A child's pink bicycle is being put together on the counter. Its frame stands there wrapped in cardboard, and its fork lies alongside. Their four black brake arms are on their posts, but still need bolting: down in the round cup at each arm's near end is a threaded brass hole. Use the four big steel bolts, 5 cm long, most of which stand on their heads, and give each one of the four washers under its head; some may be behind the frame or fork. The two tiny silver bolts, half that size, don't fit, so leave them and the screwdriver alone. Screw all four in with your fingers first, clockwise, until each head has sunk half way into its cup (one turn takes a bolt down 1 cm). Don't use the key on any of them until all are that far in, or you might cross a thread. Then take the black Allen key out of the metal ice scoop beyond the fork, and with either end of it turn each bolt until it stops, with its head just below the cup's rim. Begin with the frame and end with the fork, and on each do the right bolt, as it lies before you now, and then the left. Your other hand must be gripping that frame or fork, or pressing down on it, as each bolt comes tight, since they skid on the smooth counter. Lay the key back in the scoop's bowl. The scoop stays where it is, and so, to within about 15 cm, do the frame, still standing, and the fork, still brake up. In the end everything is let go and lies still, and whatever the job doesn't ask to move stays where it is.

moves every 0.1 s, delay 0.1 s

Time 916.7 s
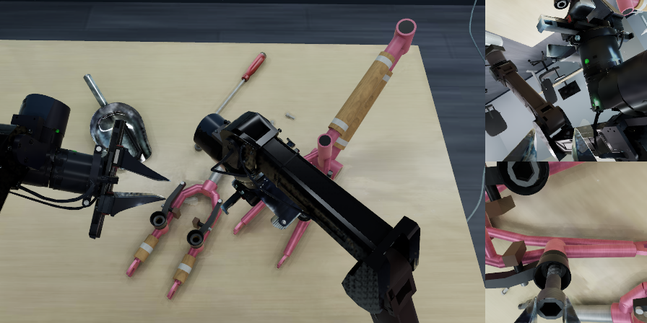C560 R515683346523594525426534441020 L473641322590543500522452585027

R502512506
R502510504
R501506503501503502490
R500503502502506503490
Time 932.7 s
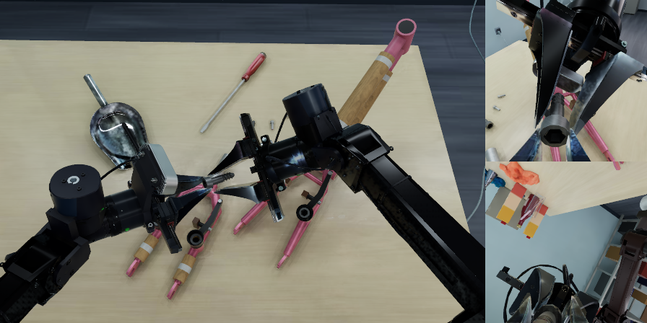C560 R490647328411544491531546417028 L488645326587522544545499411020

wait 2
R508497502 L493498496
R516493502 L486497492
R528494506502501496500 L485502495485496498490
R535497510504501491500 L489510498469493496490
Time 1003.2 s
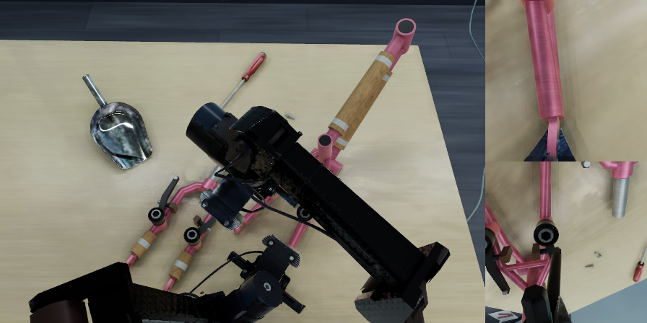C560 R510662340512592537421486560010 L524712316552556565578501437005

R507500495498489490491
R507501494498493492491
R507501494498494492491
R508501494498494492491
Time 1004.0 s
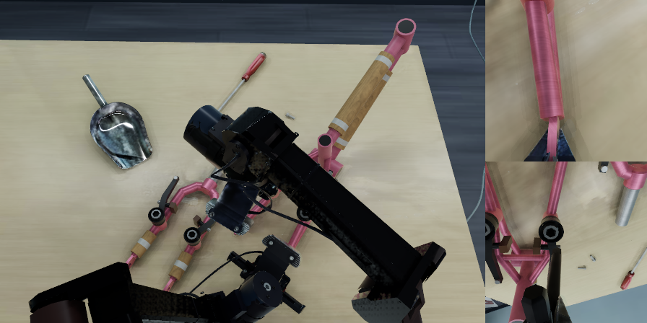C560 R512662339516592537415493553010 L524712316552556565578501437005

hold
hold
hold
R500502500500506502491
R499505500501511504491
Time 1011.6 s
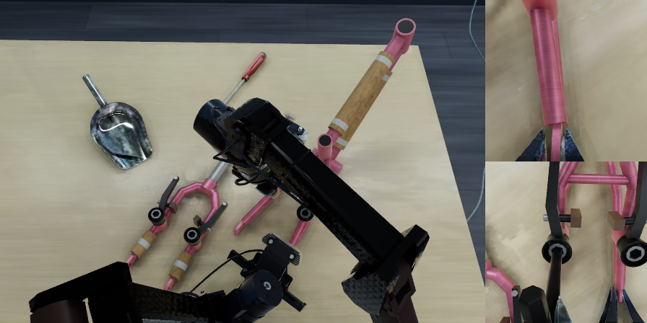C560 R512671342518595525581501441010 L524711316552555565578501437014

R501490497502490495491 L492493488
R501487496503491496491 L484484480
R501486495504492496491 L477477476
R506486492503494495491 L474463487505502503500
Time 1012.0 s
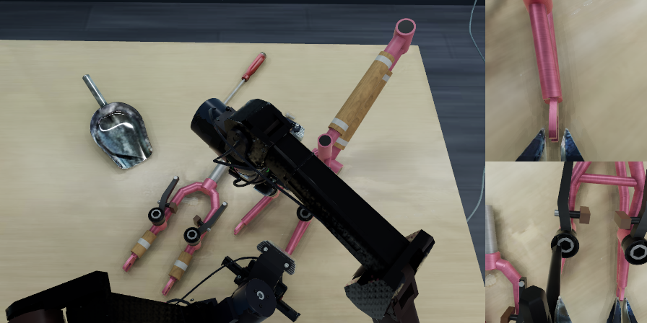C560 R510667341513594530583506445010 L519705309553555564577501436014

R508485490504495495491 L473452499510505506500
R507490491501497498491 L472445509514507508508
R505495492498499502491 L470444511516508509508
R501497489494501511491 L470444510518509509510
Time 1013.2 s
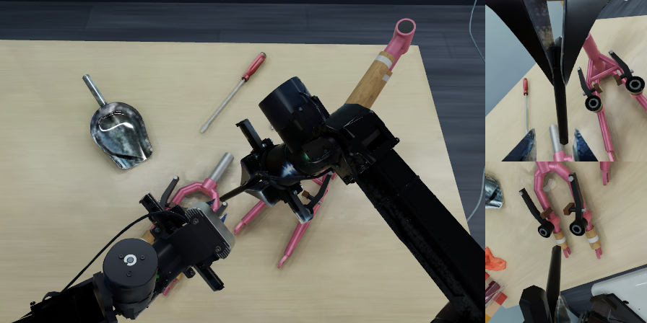C560 R502648327448585514552544426010 L494651319559528575559549435027

R502504496499496499491 L505498503
R504506498500496496491 L503494501
R504506498501496496491 L502495501
R504506498501496496491 L502495501
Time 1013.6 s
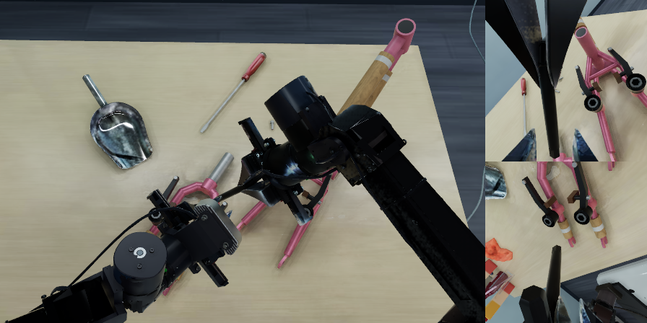C560 R502647326446583513550544426010 L495652320560528575558549435027

R504507498501496496491 L502495500
R504506498500497496491 L502497500
R503505499500499497491
R501503500
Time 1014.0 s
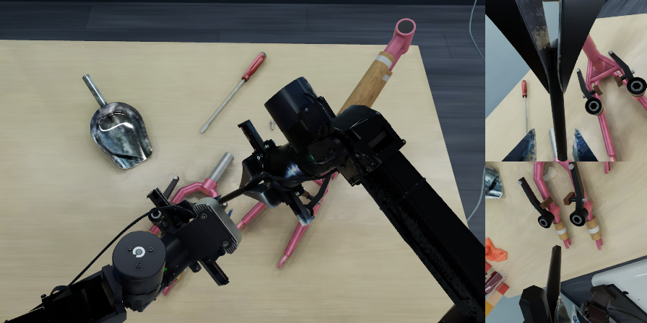C560 R503648326448585512554543427010 L495651320560527575559549435027

hold
hold
hold
L503501503500501497500
L505502507500503494500
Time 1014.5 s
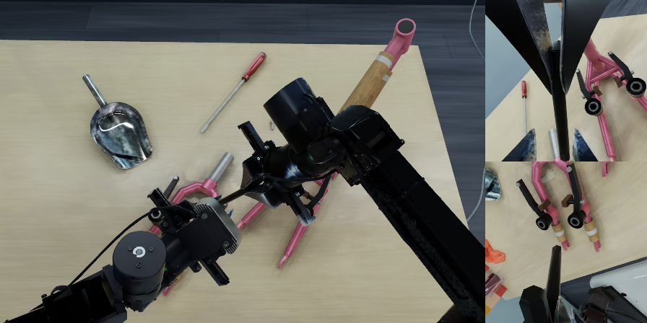C560 R503649326449585512554543427010 L496650321561526575559548435027

L509505511499503493500
L511506512499503494500
L512505512499502496500
L511504511
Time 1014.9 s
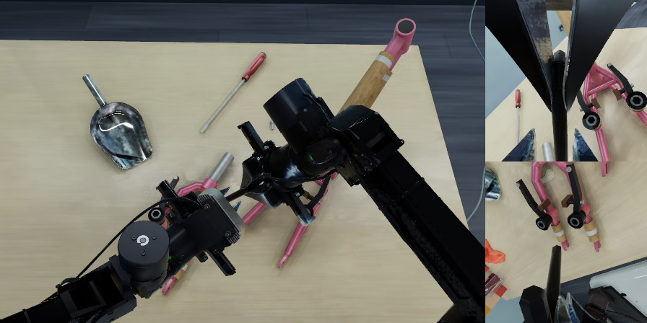C560 R503649326449585512554543427010 L500652325565523573560544433027

L506502507
L502499503
L500498501500499499472
L500499500500499499472
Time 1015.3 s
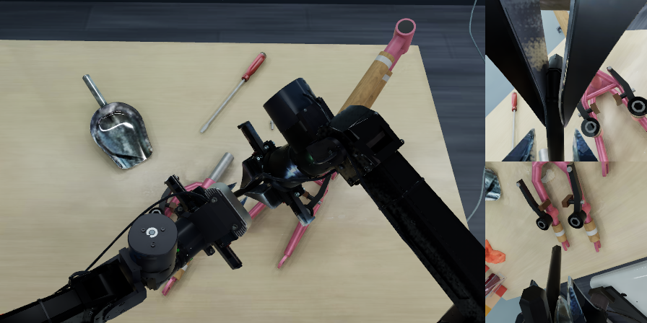C560 R503649326449585512554543428010 L501653327565522572560544433015

L499500500500499500486
L499500501500499499490
L499500501500500499490
L499499501500500499490
hold
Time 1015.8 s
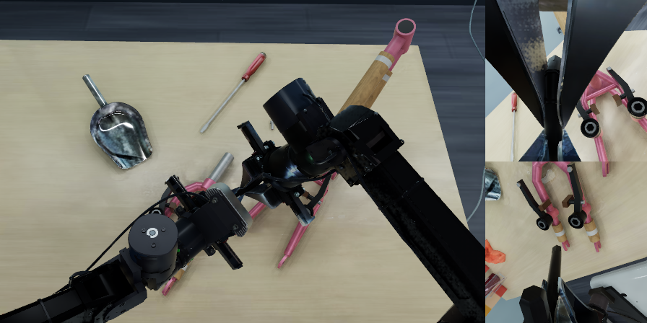C560 R502649326449585512554543428010 L501653327565522572560544433010

hold
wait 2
R500500499500500500515
R500500499500499500515
R500500499500499500512
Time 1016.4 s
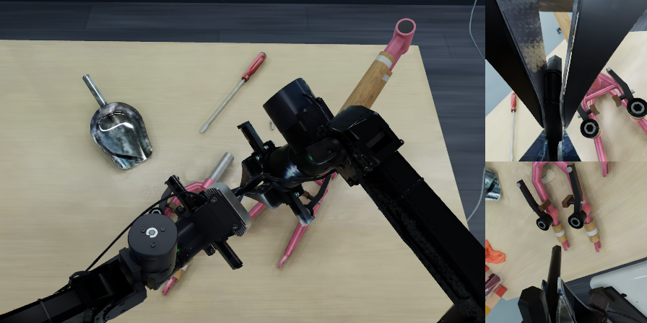C560 R502649326449585512554543427022 L501652327565521573561543433010

hold
L500502499
L500502499
hold
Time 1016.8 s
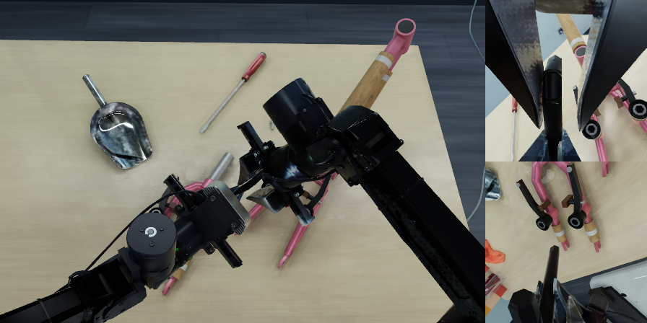C560 R502649326449585512554543428024 L501652327565521573561543433010

R505493499 L495500494499500501490
R509486498 L490499488497499501490
R517477502500502499500 L490507491484496498490
R523472506499503499500 L492516496471493495490
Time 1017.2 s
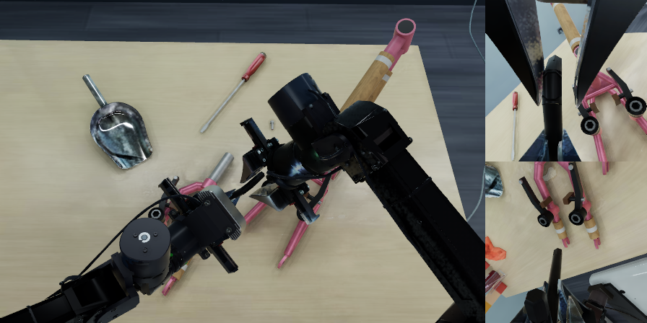C560 R505643326448585513554544428024 L499652324565525572562538431010

R521494529498507498507 L492525499457486492490
R516517548496509496507 L492530499449481491490
R503539555496505494510 L490533497446474491490
R493548551498500493507 L488534494446470492490
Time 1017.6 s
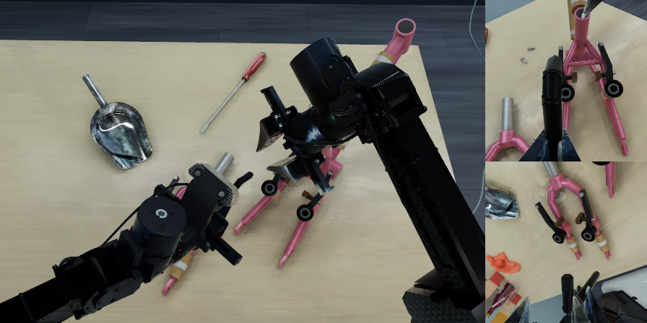C560 R511647342453587514548539421033 L496659325554556563579492439010

R483549544502495494509 L485531492449465495490
R479551544504493494506 L484530491450461497490
R476551542507490494507 L483528490454457500490
R474552540509488495500 L482527488457455503490
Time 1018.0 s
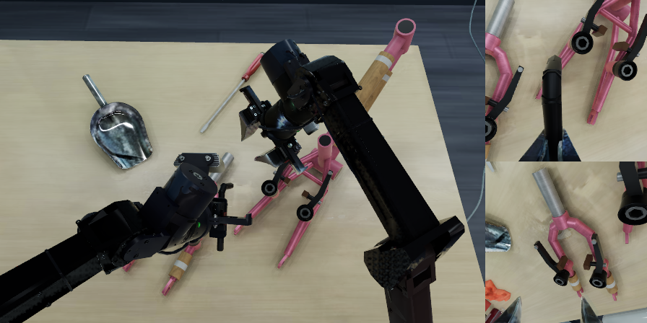C560 R503668357459590511558535426043 L493668324534585541593464495010

R474551540512487496500 L481524488461452507490
R475550542514486496500 L481522487463450509490
R480545539515487497500 L482519487469454511490
R484541535514487497500 L483517487474458513490
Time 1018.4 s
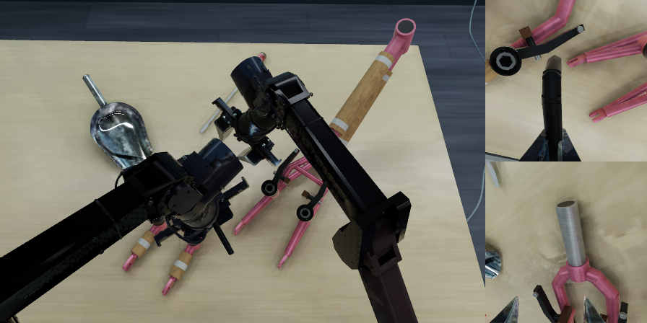C560 R494689370460591515571541443045 L488675322511598513578483560010

R490528527512491498500 L487516489482471511490
R493519520509493499500 L489516490489482508490
R497507512506497500500 L492509493494491505490
R499502506503499500500 L494504495496496503490
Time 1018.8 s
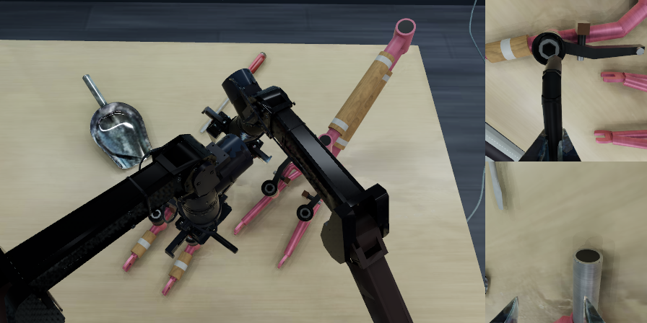C560 R490698376459589520577545454045 L486680320501600501560498580010

R501499504 L494502495497498502490
R501498503 L495502495497499502490
R502498503 L495501495497500502490
R502499502 L495501495498500502490
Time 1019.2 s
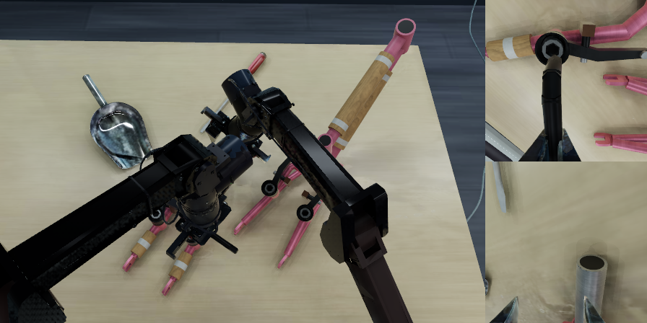C560 R490698377459589520577546455045 L486681320501600500559499581010

R501499502 L496501496
L497501497
L498500498
hold
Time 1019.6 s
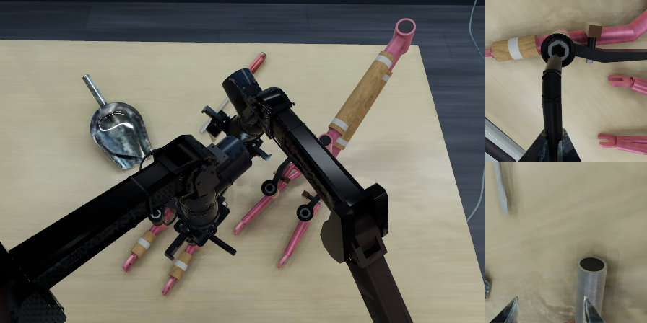C560 R490698377459589521577546455045 L485681319500600498559501581010

hold
hold
R501503499
R503506497
R506511494
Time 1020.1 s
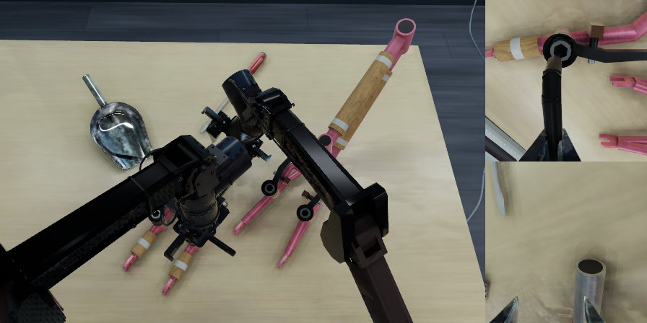C560 R491701376460590520577544454045 L485681319500600498559501581010

R507510494
R504510496503500501494
R502512497503500501494
R498511501502500501493
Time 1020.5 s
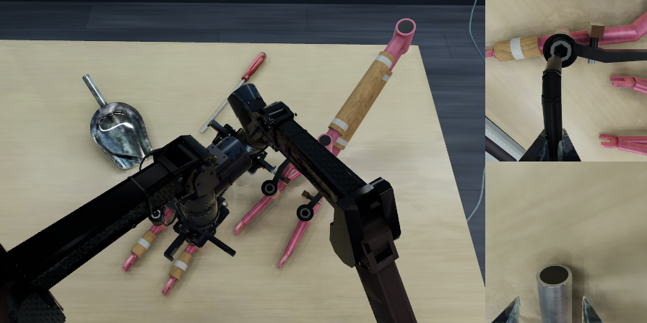C560 R494708373461590520577544454041 L485681319500600498559501581010

R494509504
R494504504
R497504501
R498500500500500501464
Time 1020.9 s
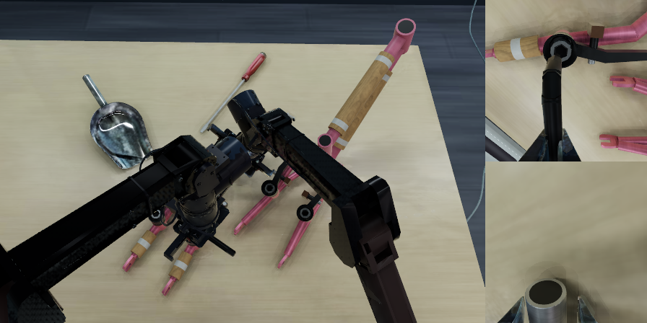C560 R493710374460589521577545455037 L485681319500600499559501581010

R498499500501500501464
R500500499500500500477
R500500499500500500477
R500500499500500500477
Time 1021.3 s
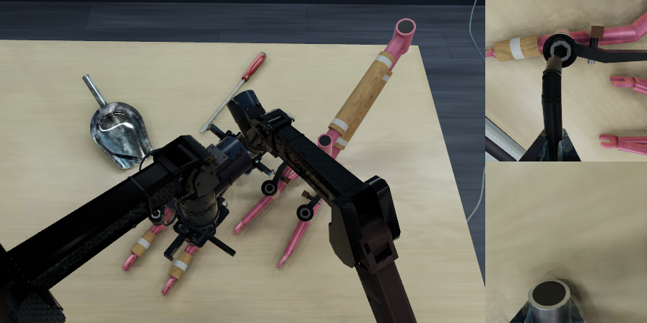C560 R492710375460589521577546455025 L485681319500600499559501580010

hold
hold
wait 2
L499507499500506501490
L498514498501512501490
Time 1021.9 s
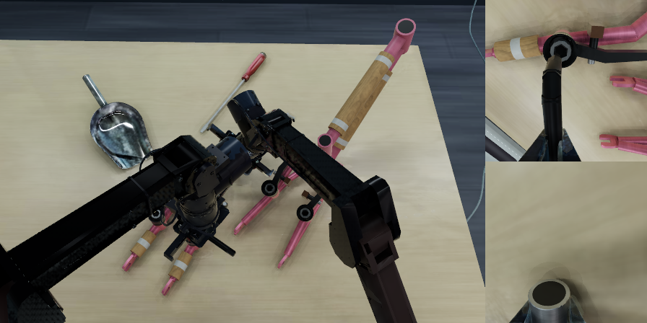C560 R492710375459589522577546455025 L484682318499600498560502580010

L499517498501514501490
L501516500502512500490
L502509501502507499490
L502503502501504499490
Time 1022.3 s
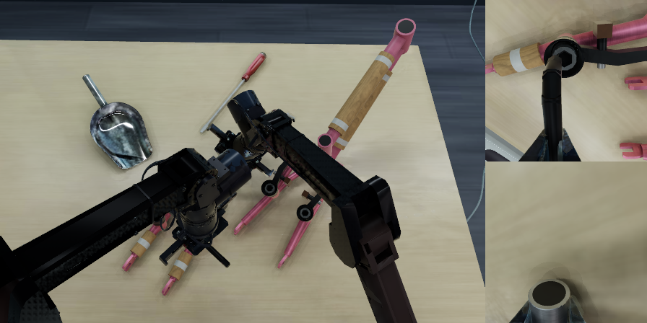C560 R492710375459589522577546455025 L484688317497600499570503571010

L502499502
hold
hold
hold
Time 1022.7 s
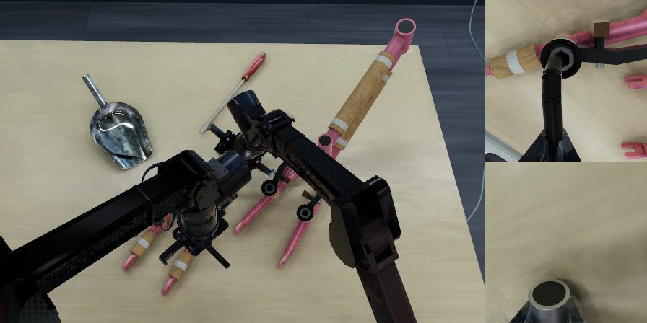C560 R492710375459589522577546455025 L484687317498600499571502570010

hold
hold
hold
hold
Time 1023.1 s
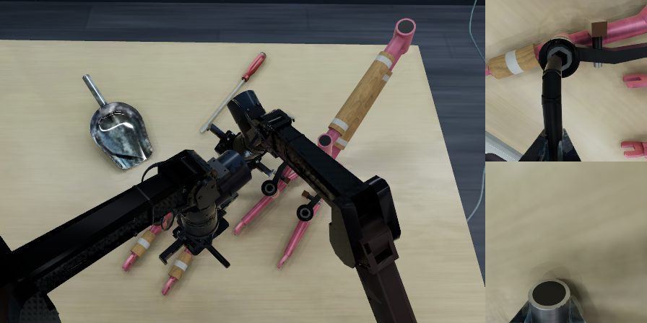C560 R492710375459589522577546455025 L484687317498600499572502570010

L501501502
L503502502
L502502502
hold
L500503500
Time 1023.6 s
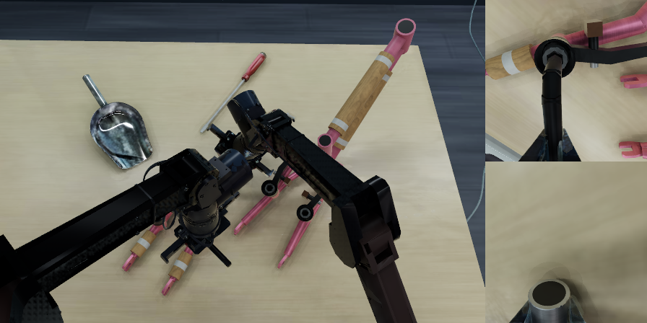C560 R492710375459589522577546455025 L485687318498600500572502570010

L500506500
L500508500
L500509499
L500507499
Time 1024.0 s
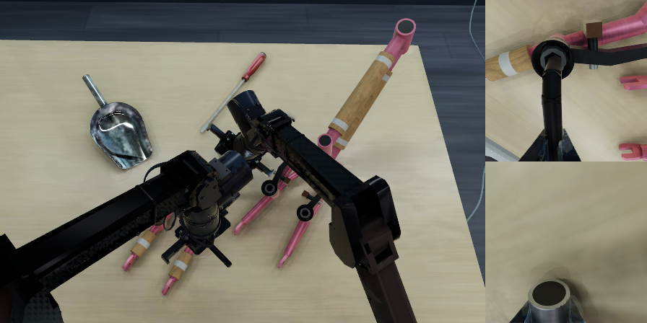C560 R492710375459589522577546455025 L485689318498600500572502570010

L500504500
L498502499500506500490
L496502497500512500490
L492501495500525500490
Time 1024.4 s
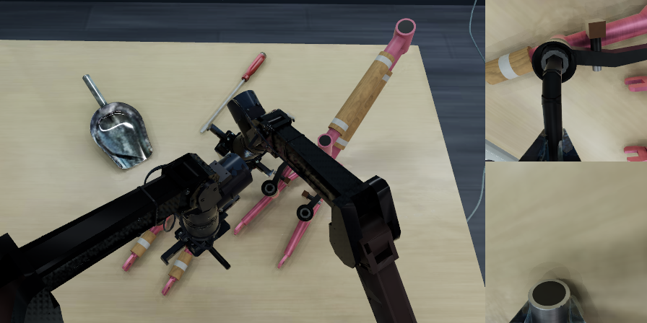C560 R492710375459589522577546455025 L484690317498600499576502565010

L488500493500536499490
L485500494501544499490
L484500495501547500490
L483500498500549500490
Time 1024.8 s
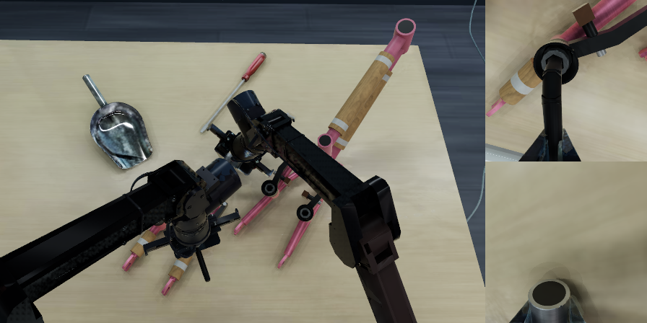C560 R492710375460589522577546455025 L479690315499600500598501521010

L482501500500549500490
L483501503500550500490
L484501505501550500490
L485501508501550500490
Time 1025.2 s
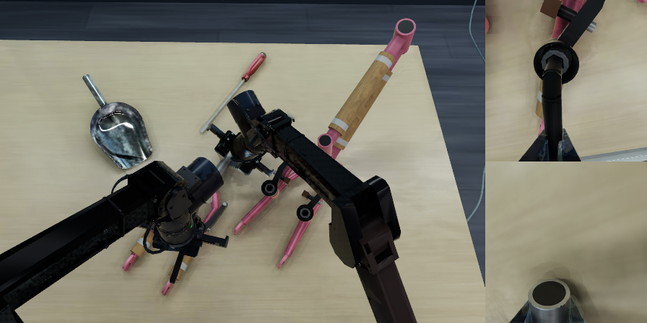C560 R492710375460589522577546455025 L473690315500600499592500461010

L486501510500550499490
L488501512500550499490
L490501513501550500490
L493501515501549500490
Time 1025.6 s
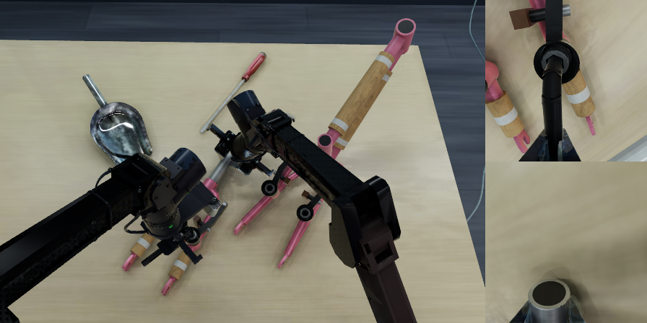C560 R492710375460589522577546455025 L468690319501600499553498415010

L495501516500547500490
L497501514500541500490
L498501513501536500490
L500501512501533500490
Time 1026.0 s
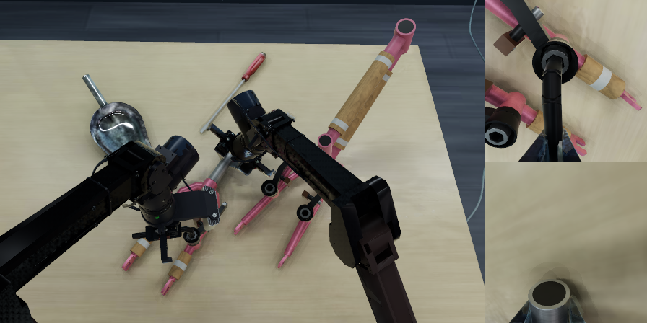C560 R493710374460589522576545454025 L466691324500600497506497400010

L503501512501534499490
L504501511501531499490
L505501510501527499490
R498500501 L505501507501518499490
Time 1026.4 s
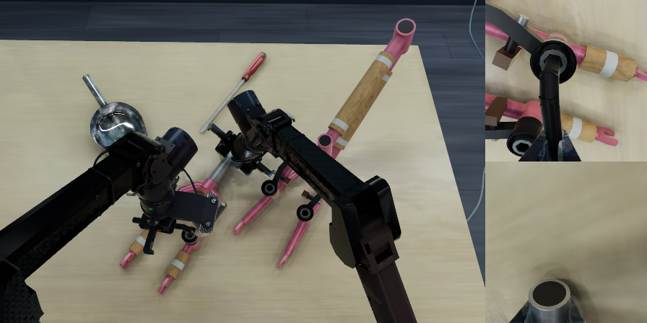C560 R493710374460589521576545453025 L466691327499600496475496403011

R498500501 L504501504501511499490
L504501503501506499490
L504501502501505499490
L504501502501505499490
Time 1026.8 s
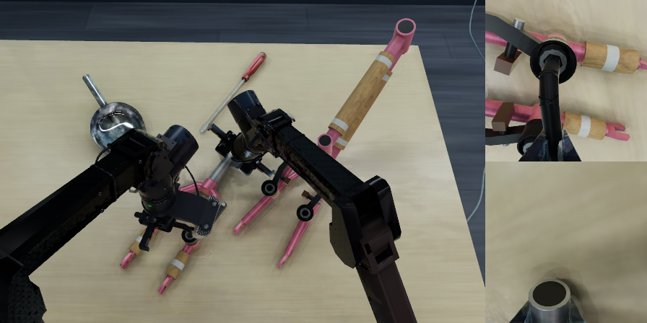C560 R493710374460589521576545454025 L466691328499600496470496405011

L504500502501505498490
L503500502501504499490
L503500502
L503500501
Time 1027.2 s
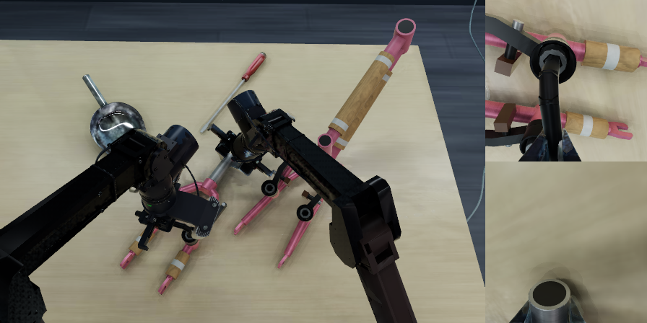C560 R493710374460589521576545454025 L466691328499600497466497406011

L503500501
L503500501
L503500501
L502500501
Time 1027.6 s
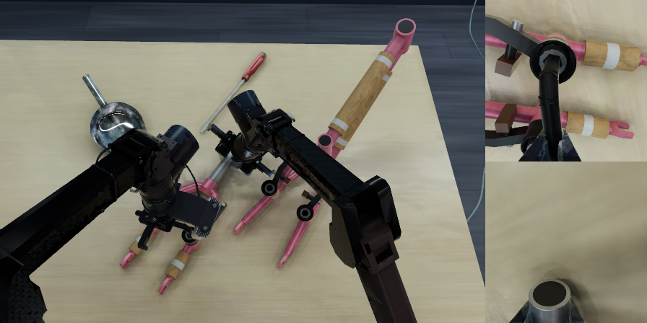C560 R493710374460589521577545454025 L466691328499600497466497406011

L502500501
L502500501
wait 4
L501500498500493499490
L500500495500486499490
L498500492500477499490
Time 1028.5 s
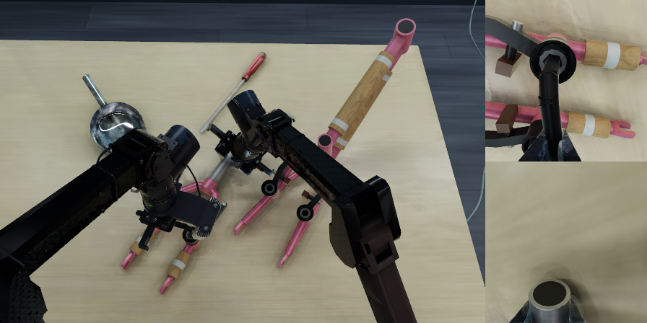C560 R492710375460589522577546456025 L467691328500600498469498405011

L496500490499472499490
R501500499498502500490 L495498490498474500490
R502500499498503500490 L494495492498478501490
R502500498498502500490 L494492493499482501490
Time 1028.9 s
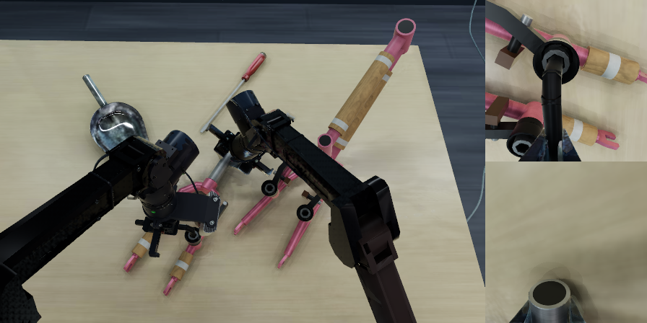C560 R492710375460589522578546457025 L467691326501600498491498400011

R502500498498502500490 L494489493499483501490
R502500498 L494482494499486501490
R502500498 L493475495498488502490
R501500498 L489480494496473504490
